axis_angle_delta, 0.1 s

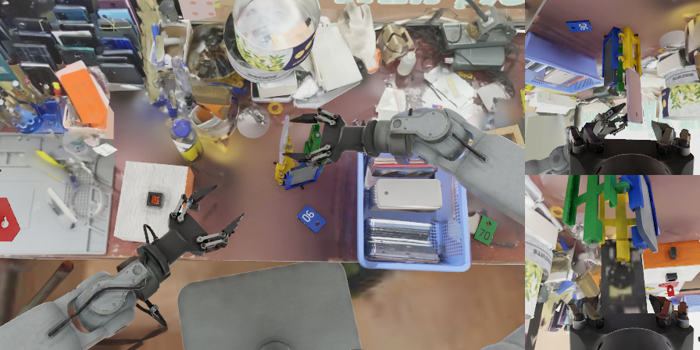R 497 -105 221, 33 80 -50, -92 39 1, 76. L 373 44 279, 52 -77 -38, 83 56 0, 76. Camera 177 11 1228, 24 -4 -97, -18 -98 0

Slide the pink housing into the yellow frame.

right position: 0.1 0.1 0.5; rotation: 0.76 -0.65 0.06 0.4; gripper: 7.7
left position: 0.0 0.0 0.0; gripper: 7.6
